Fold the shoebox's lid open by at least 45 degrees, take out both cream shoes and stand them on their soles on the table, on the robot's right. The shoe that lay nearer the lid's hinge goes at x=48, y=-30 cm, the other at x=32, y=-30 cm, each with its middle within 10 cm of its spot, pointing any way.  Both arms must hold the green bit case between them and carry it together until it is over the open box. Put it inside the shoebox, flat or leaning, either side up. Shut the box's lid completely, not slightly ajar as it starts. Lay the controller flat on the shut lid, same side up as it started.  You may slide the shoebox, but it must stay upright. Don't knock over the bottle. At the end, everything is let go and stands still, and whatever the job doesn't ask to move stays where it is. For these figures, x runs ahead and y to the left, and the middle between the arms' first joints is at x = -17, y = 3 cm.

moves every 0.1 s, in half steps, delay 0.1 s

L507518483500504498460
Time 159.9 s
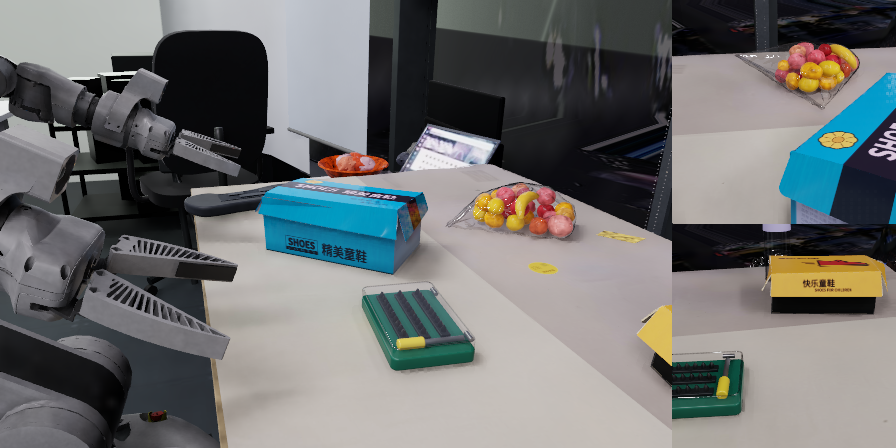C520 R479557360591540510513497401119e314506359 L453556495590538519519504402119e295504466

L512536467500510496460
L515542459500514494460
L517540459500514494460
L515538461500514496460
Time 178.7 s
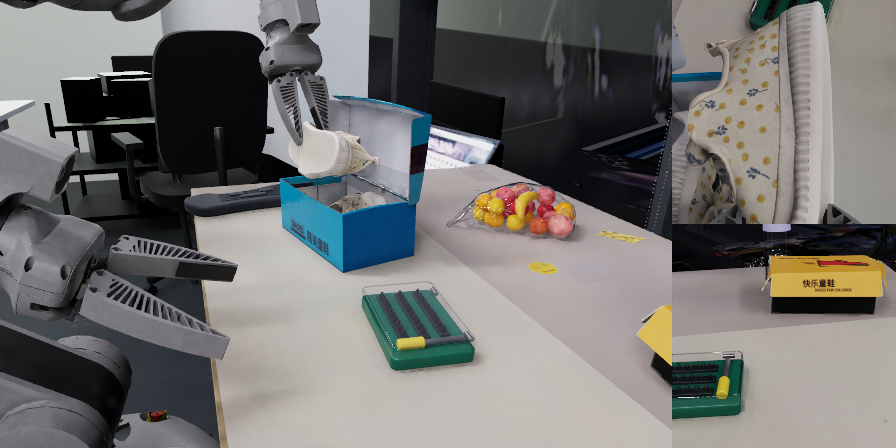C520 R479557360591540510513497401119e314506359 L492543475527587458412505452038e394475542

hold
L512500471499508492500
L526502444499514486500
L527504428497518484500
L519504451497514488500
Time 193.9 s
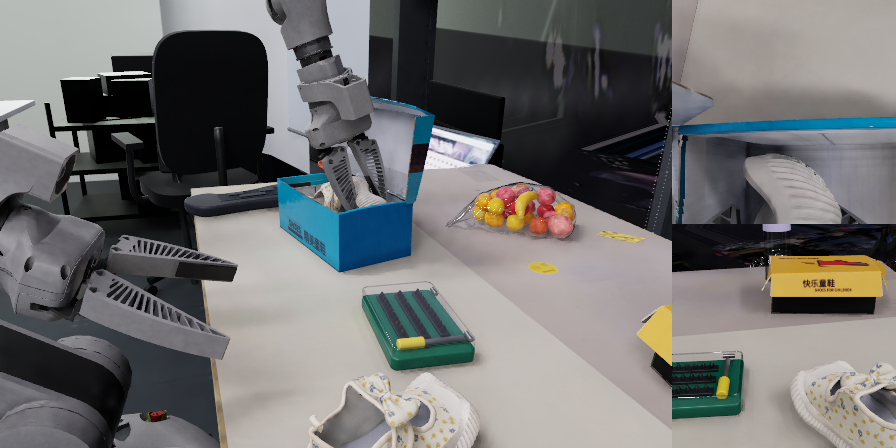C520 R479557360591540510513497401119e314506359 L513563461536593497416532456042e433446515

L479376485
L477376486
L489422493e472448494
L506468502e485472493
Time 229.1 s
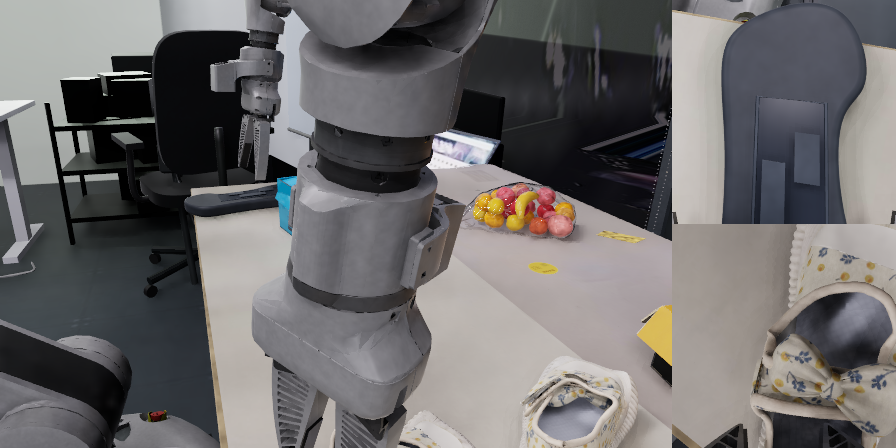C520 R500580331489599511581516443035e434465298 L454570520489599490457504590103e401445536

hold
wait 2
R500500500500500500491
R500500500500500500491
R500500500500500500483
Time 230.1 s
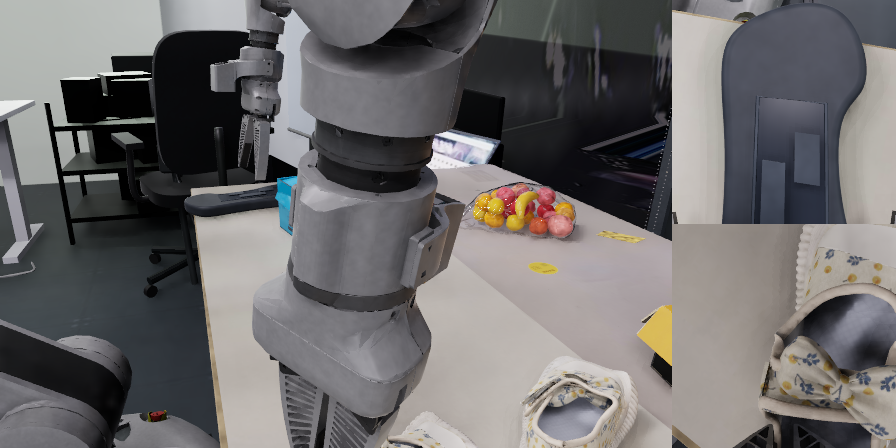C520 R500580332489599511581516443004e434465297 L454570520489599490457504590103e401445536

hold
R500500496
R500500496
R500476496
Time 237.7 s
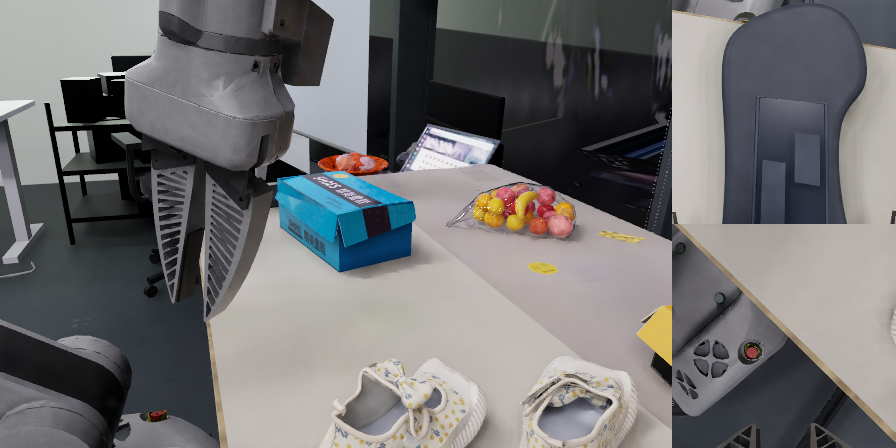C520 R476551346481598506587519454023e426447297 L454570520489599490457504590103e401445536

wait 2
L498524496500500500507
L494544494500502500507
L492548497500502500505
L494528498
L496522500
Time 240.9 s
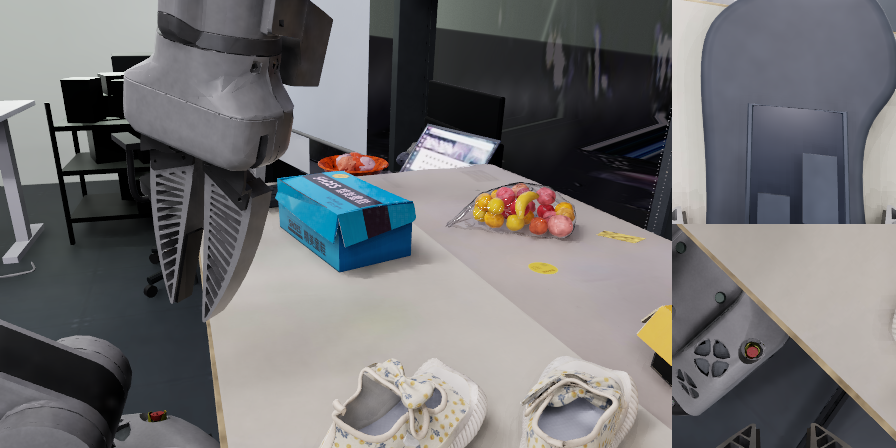C520 R476551346481598506587519454023e426447297 L452585519489599490458505591085e404451537

L500500500500500500484
L500500500500500500484
L500500500500500500492
L500500500500500500492
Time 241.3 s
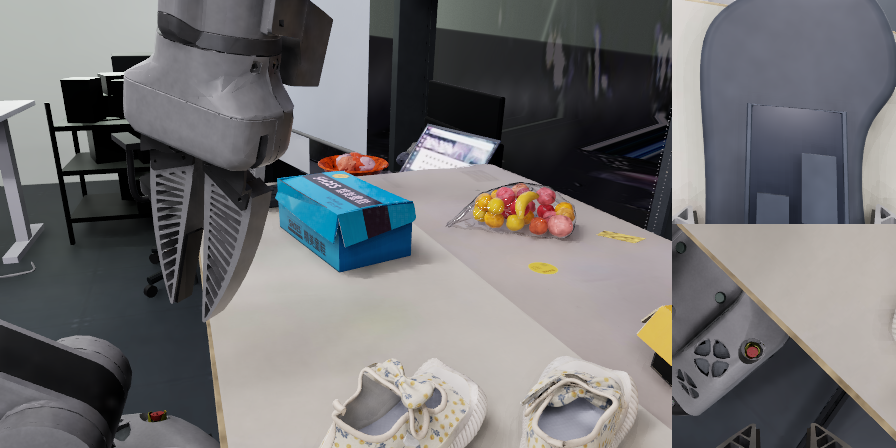C520 R476551346481598506587519454023e426447297 L452585519489599490458505591084e404450537

L500476500500500500492
L500450500
L498420496
L500400496
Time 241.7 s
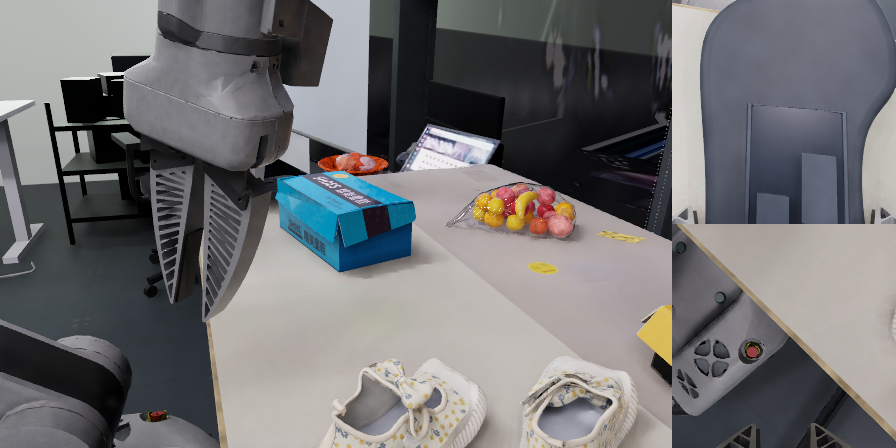C520 R476551346481598506587519454023e426447297 L451577519489599490457504590084e401447537

L504386498
L506380500
L506424500
L506472504e497478492
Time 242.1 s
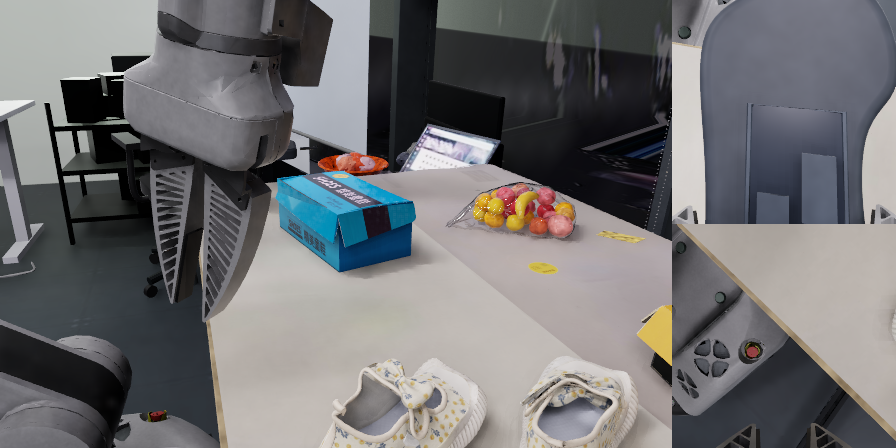C520 R476551346481598506587519454023e426447297 L452557519490599490458505590084e396441536

L498496500e504488494
L500496500
hold
hold
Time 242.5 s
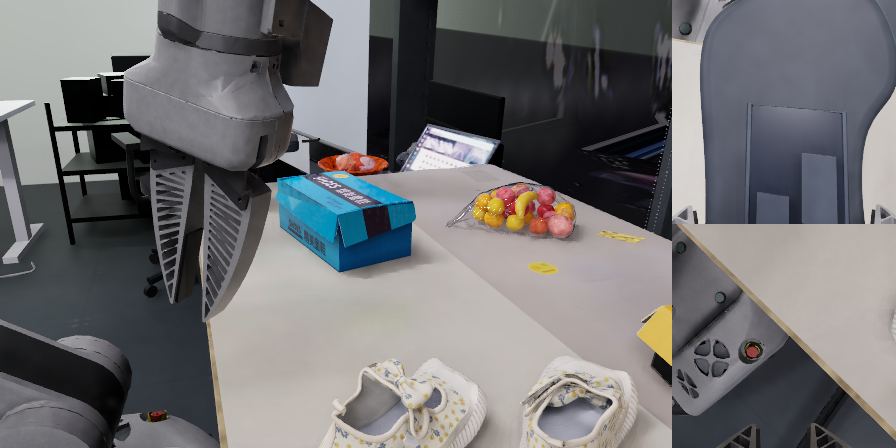C520 R476551346481598506587519454023e426447297 L452556519490599490458505591084e396438535

hold
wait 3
L515496485500484500490
L532492470500468500490
L540490467502462500490
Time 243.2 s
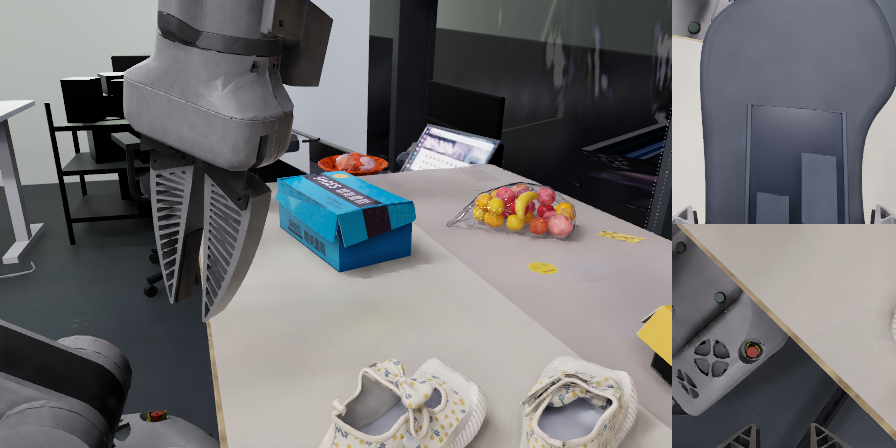C520 R476551346481598506587519454023e426447297 L455556515491599488448505585084e397437534

L538490469502462500490
L538490467502460500490
L540492467502460500490
L540492469502460500490
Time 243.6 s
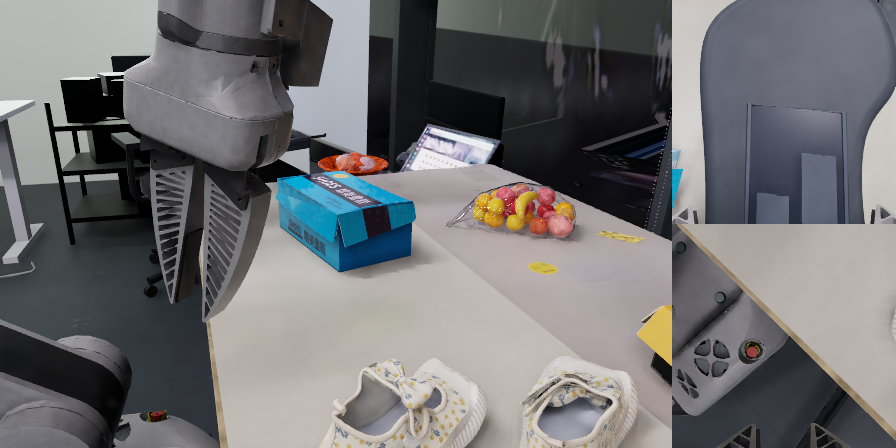C520 R476551346481598506587519454023e426447297 L464554508494599487427505568084e399434531

L540490467500460500490
L540492465500460500490
L540494465502462500490
L540496465502462500490
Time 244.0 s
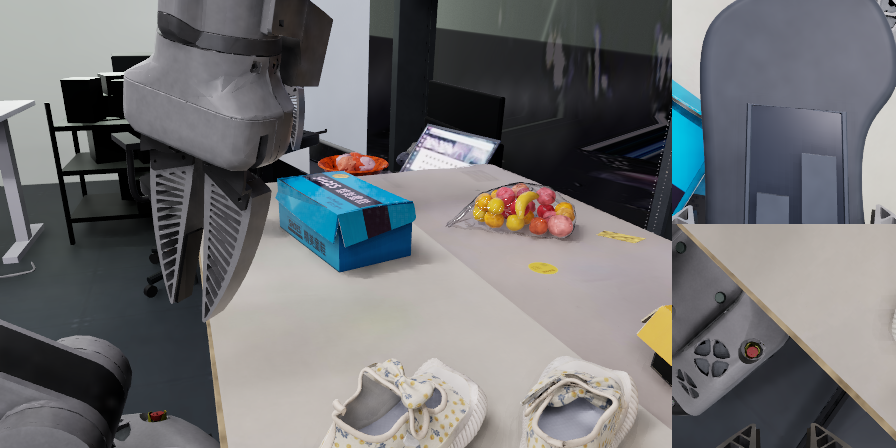C520 R476551346481598506587519454023e426447297 L473552501498599485411505545084e402430528

L538498465500460500490
L538502465500460500490
L538506465502460500490
L536508467502462502490
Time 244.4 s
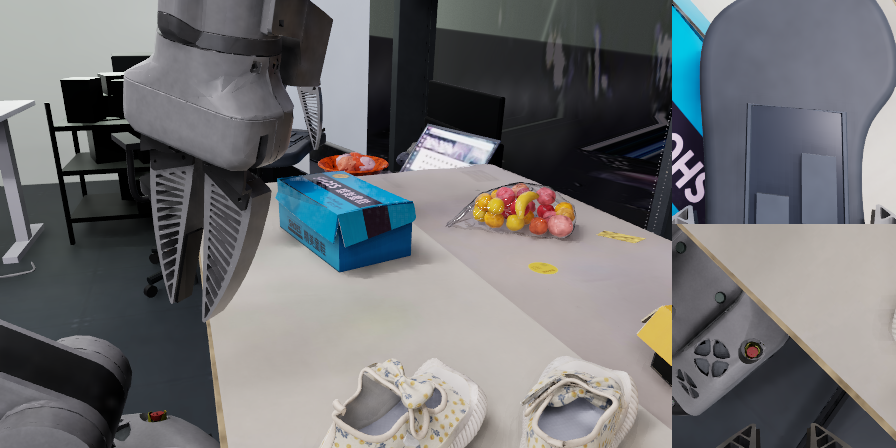C520 R476551346481598506587519454023e426447297 L482551494503599485402506517084e407427524

L536510469502462502490
L536512469502460502490
L536512469502460502490
L536512469502460502490e537510481
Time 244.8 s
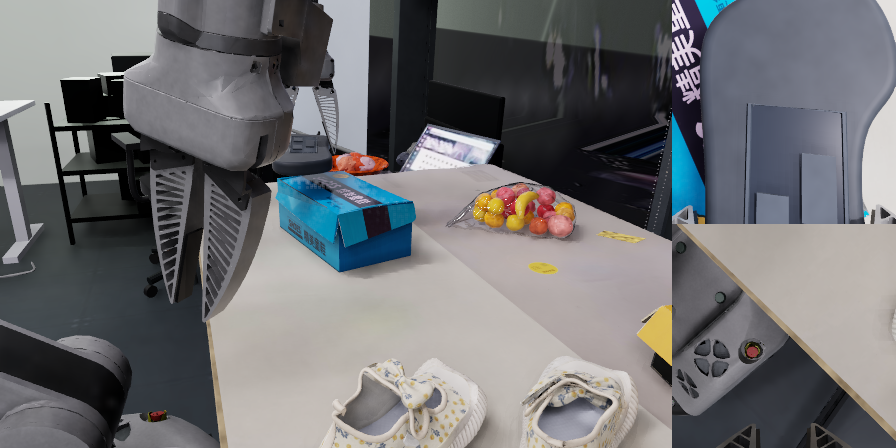C520 R476551346481598506587519454023e426447297 L491552487507599486401505490084e414426519

L536512471502460502490e537514481
L528520476500462504490
L525520480500470502490
L517516487502480502490
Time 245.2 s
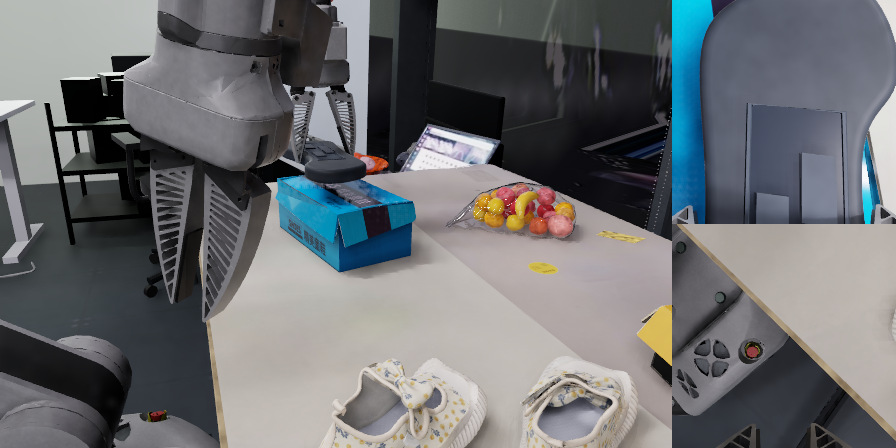C520 R476551346481598506587519454023e426447297 L498554482510599488406505465084e420428515

L510520493502486502490
L508524495500490500490
L504522496500492502490
L504516496500494502490
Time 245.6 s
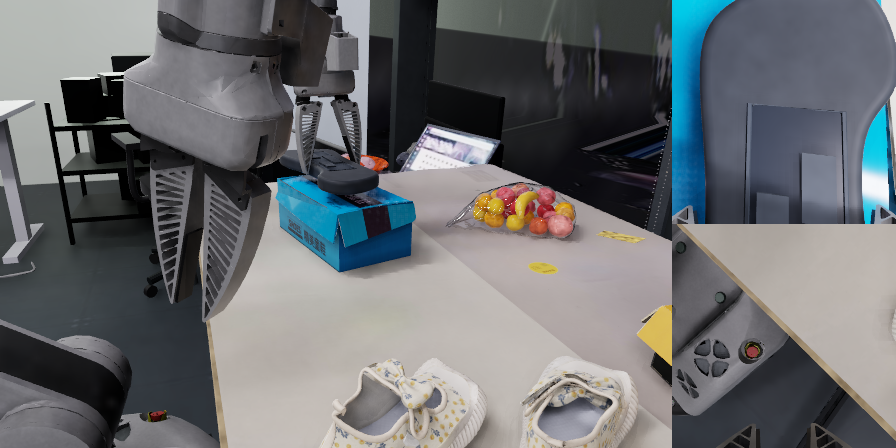C520 R476551346481598506587519454023e426447297 L500558480510599489409504458084e424430513

L504514498
L502512498500496500490
L504510498
L502510498500496500490
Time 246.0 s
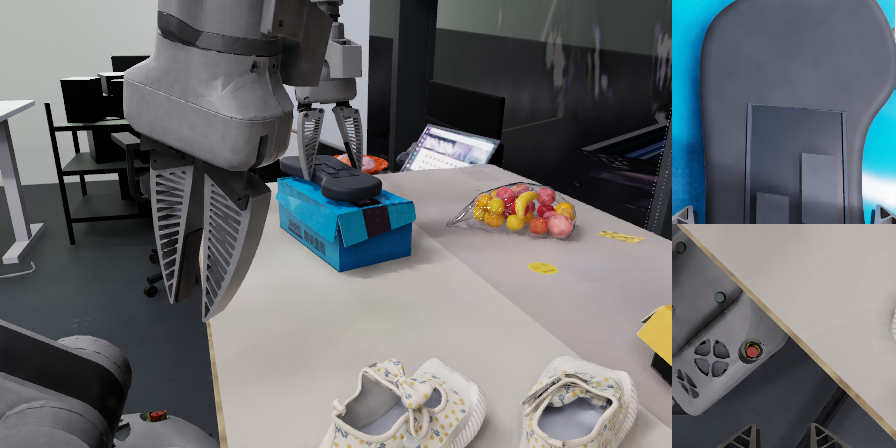C520 R476551346481598506587519454023e426447297 L501560480510599489410504457084e425432513

L502510498500494500490
L502508500
L500504500
hold
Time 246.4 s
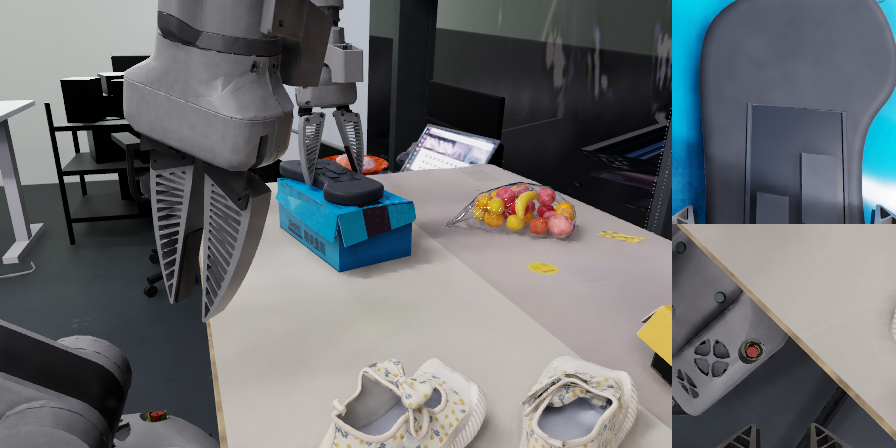C520 R476551346481598506587519454023e426447297 L501561479511599489411505455084e426432513

hold
hold
L500500500502498500527
L500500500502500500527
L498502500500500502518
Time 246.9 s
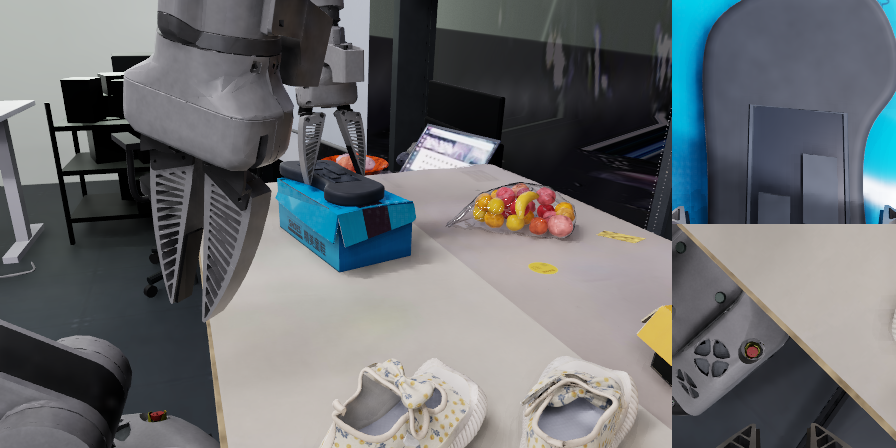C520 R476551346481598506587519454023e426447297 L501561479511599490411505454107e426432513

hold
hold
hold
hold
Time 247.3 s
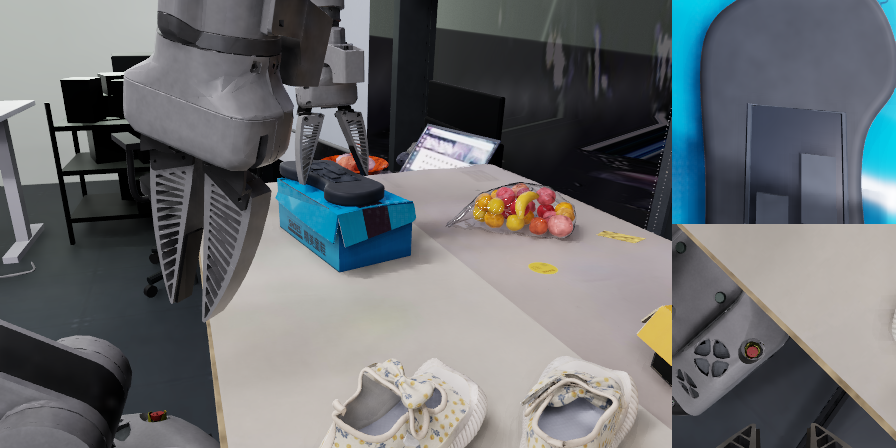C520 R476551346481598506587519454023e426447297 L501561479510599490411504454109e426431512

L498474502
L498448504
L499420512
L495406516
L495394518
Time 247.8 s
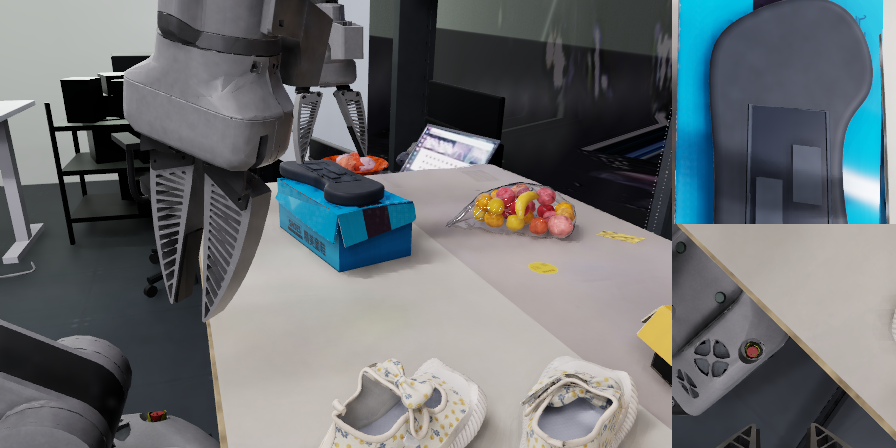C520 R476551346481598506587519454023e426447297 L500548480509599489411503455109e421427512

L495390520e455466509
L501432514e471484512
L502478506
L500496502
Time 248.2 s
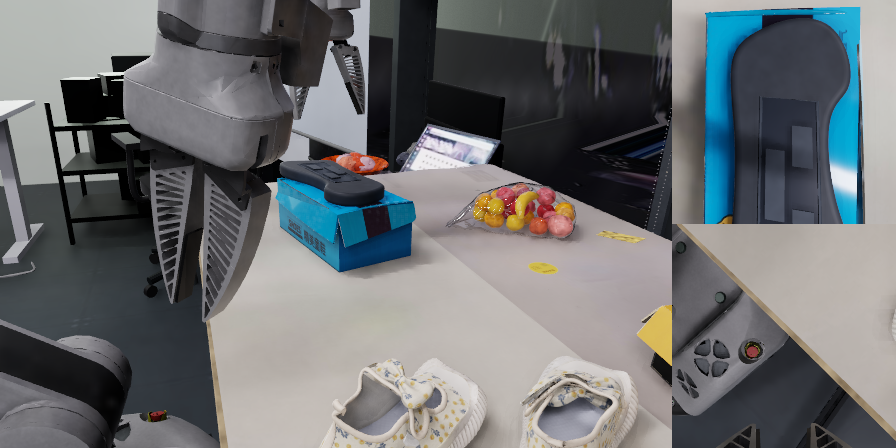C520 R476551346481598506587519454023e426447297 L499535483510599490411504455109e416422513

L500496502
L502496502
hold
hold
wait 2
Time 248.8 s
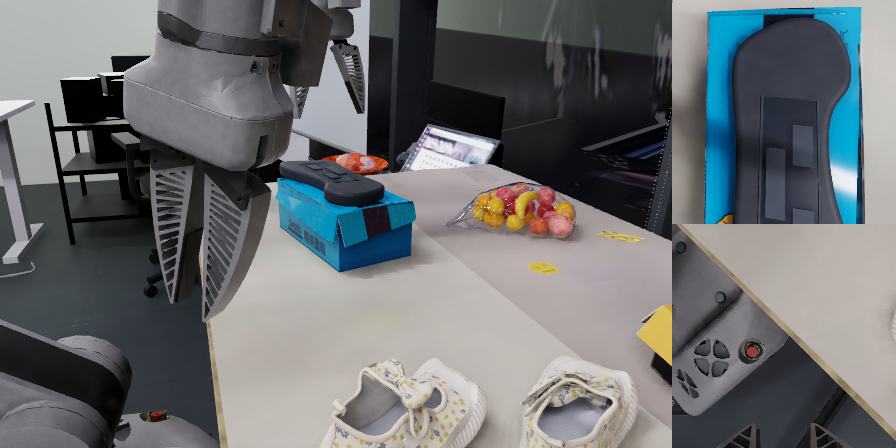C520 R476551346481598506587519454023e426447297 L499534483510599490411504454109e416422513

hold
hold
hold
hold
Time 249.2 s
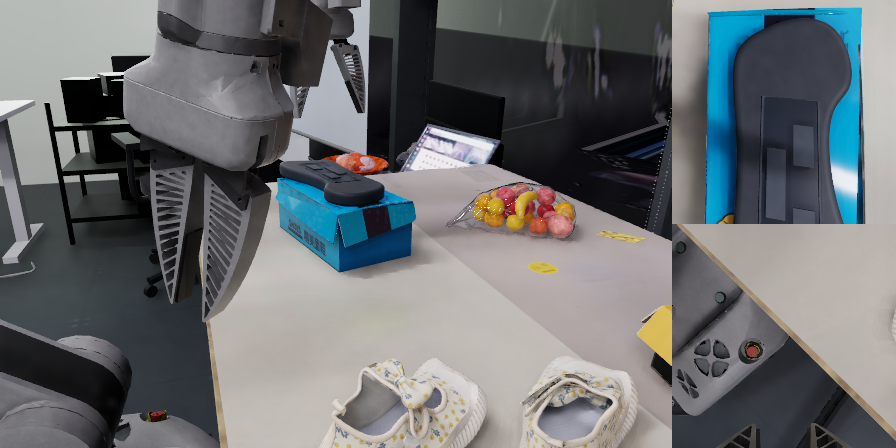C520 R476551346481598506587519454023e426447297 L499534483510599490411504454109e416422513

hold
hold
hold
hold
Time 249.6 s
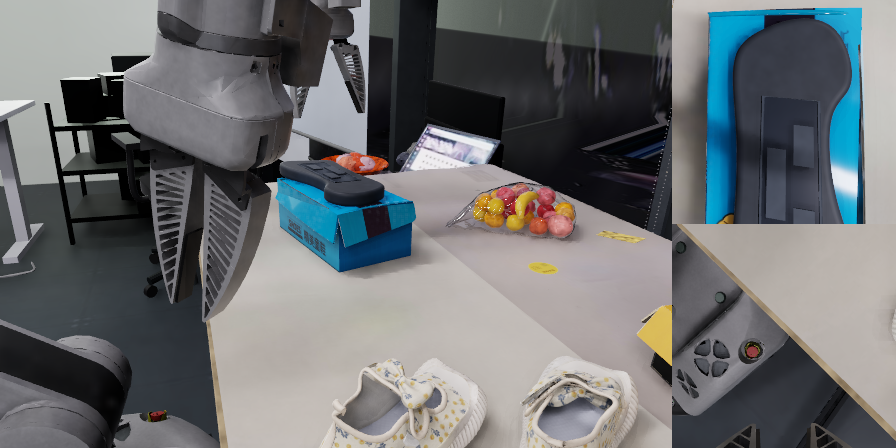C520 R476551346481598506587519454023e426447297 L499534483510599490411504454109e416422513

hold
hold
hold
hold
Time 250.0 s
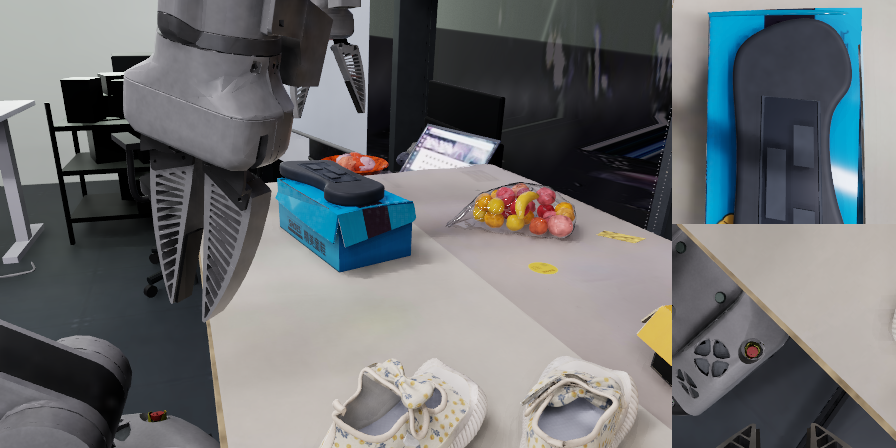C520 R476551346481598506587519454023e426447297 L499534483510599490411504454109e416422513

done
